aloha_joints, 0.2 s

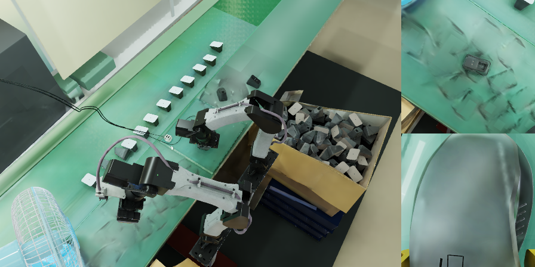R joints 22 89 49 -50 21 89, 248 -132 41, 13 -33 -94, -92 -40 1, 64. L joints 26 75 98 -84 -1 -9, 244 288 312, 42 22 -88, 56 -83 6, 93. Camera -103 396 1167, 30 -42 -86, -82 -57 0
[0.448, 1.313, 1.703, -1.469, -0.009, -0.162, 0.99, 0.387, 1.561, 0.858, -0.869, 0.369, 1.547, 0.68]

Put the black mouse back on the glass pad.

[0.448, 1.313, 1.703, -1.469, -0.009, -0.162, 1.00, 0.389, 1.562, 0.841, -0.851, 0.380, 1.556, 0.61]
